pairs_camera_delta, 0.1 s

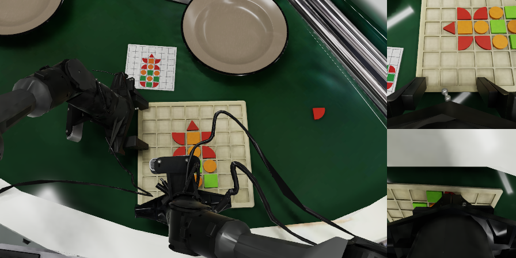R -21 131 853, -6 1 100, -100 8 -6, 0. L -102 -7 904, 46 30 84, 4 94 -35, 75. Camera 865, 5 -36 -93

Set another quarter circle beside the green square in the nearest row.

R: position x=+4 y=-9 z=-20 rotation rx=+1.8 ry=-2.7 rz=+1.6 | L: position x=-5 y=+11 z=+12 rotation rx=-2.3 ry=-1.5 rz=-0.1 grip=+1
